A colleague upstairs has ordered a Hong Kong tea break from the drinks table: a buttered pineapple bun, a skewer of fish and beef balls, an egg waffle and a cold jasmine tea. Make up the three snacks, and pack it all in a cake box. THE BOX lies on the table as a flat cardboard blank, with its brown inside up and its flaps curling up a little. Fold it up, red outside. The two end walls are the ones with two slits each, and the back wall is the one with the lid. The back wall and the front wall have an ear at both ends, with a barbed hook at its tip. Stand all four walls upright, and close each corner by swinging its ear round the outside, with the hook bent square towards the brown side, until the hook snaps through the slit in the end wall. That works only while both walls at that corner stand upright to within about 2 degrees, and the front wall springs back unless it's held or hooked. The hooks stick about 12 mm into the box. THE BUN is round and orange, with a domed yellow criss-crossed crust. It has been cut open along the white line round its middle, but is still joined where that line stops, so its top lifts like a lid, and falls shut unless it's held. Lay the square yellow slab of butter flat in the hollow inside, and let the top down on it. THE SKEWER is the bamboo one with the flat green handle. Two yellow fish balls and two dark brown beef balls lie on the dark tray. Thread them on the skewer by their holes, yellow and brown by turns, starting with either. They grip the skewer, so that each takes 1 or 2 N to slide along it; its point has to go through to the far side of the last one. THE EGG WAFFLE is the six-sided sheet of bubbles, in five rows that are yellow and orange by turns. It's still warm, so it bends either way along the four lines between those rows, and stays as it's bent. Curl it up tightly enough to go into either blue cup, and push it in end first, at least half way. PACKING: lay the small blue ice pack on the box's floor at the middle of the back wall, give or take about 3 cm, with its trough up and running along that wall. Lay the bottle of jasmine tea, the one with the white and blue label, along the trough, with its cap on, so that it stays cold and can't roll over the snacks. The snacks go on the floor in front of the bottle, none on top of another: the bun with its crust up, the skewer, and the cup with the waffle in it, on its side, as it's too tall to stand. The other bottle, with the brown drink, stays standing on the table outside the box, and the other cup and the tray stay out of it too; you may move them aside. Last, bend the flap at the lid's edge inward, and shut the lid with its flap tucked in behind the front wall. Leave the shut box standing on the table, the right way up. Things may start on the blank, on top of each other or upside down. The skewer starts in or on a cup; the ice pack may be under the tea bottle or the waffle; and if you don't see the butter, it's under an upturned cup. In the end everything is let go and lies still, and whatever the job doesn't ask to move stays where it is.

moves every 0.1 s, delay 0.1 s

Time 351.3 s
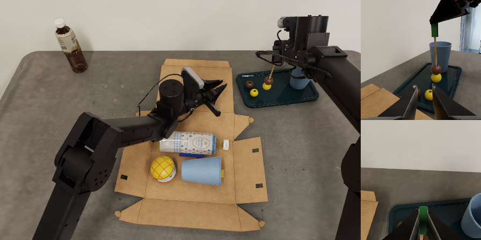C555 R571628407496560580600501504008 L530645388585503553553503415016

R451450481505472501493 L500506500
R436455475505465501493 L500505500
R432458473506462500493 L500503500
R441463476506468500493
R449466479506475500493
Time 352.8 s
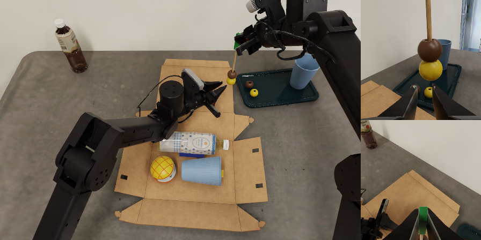C555 R535606391446558562577503564008 L530646388585504553553502415016

R499494501
R499498500
hold
hold
hold
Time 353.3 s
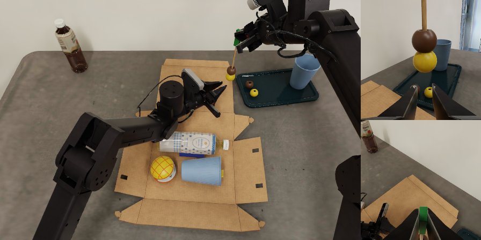C555 R535604391446556563576501565008 L530646388585504553553502415016

hold
L508500506
L517500510
L521500512
L521498513
R500506500 L512499510
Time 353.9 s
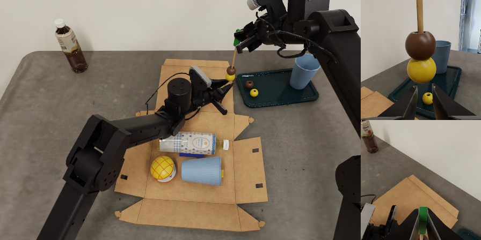C555 R534604391446556563576501565008 L536647391585503552552502415016

R500511501 L504500505
R500518502 L500499502
R500522501 L500496502
R500525501 L500492501
R501528502 L500488500503501498500
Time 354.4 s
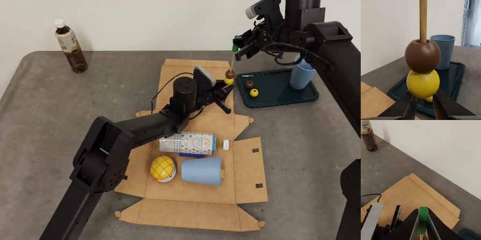C555 R534609391445554564576501565008 L538650393584507554554500416016

R501528502 L501486500503501498500
R502525501 L502488499503501498500
R502519501 L502490499
R502516501 L501493499
R502512501 L501495499
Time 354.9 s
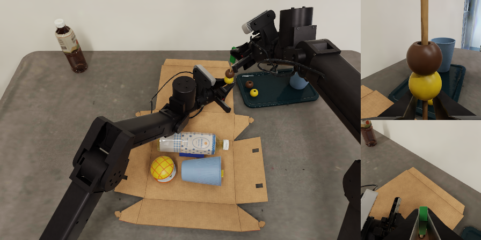C555 R534618391444554563575501566008 L538649394584505554554501416016

R503510501 L501496499
R503509501 L501497499
R503508501 L501497499
R503508501 L501498499
R503508501498501499493 L501498499
R503508501
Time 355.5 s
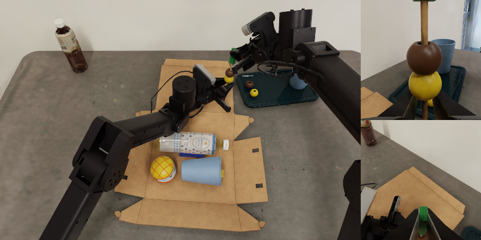C555 R534618391444554564575501566008 L538648394584505554554501416016

R502506500
R502504500 L500502499
R501503500
R501503500
R501502500
